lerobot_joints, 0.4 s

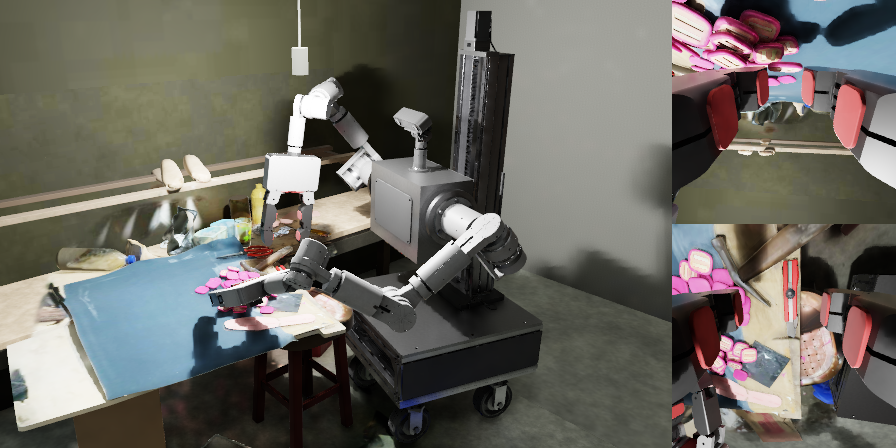R joints 50 83 146 77 138 -79 -40, 453 -216 129, 14 1 -99, -99 -3 -14, 106. L joints -140 -96 106 -71 -60 78 -136, 696 -26 65, 22 -87 -44, 97 24 0, 47. Torso joints 78. Base. Camera 1001 1546 855, -36 -87 -34, -92 38 0
{"right_j1.pos": 50.3, "right_j2.pos": 83.4, "right_j3.pos": 146.2, "right_j4.pos": 76.6, "right_j5.pos": 138.2, "right_j6.pos": -78.8, "right_j7.pos": -39.8, "right_grip.pos": 100, "left_j1.pos": -140.2, "left_j2.pos": -96.2, "left_j3.pos": 105.9, "left_j4.pos": -71.5, "left_j5.pos": -59.5, "left_j6.pos": 78.5, "left_j7.pos": -136.2, "left_grip.pos": 45, "t1.pos": 77.9, "forward.pos": 0.0, "left.pos": 0.0, "turn_left.pos": 0.0}

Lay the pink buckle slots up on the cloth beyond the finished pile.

{"right_j1.pos": 50.3, "right_j2.pos": 83.4, "right_j3.pos": 146.2, "right_j4.pos": 76.6, "right_j5.pos": 138.2, "right_j6.pos": -78.8, "right_j7.pos": -39.8, "right_grip.pos": 100, "left_j1.pos": -144.7, "left_j2.pos": -95.7, "left_j3.pos": 106.9, "left_j4.pos": -61.6, "left_j5.pos": -63.0, "left_j6.pos": 75.1, "left_j7.pos": -131.4, "left_grip.pos": 44, "t1.pos": 77.9, "forward.pos": -0.1, "left.pos": 0.0, "turn_left.pos": 0.0}
